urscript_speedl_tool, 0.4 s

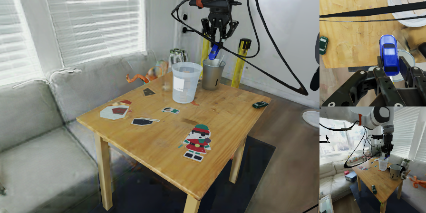R 217 203 787, 6 100 6, -74 0 68, 32. Camera 420, 0 52 85, 100 0 0

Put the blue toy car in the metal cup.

speedl(in_tool([-0.086, 0.026, 0.034, 0.03, -0.33, 0.18]), a=5)
rq_move(255)
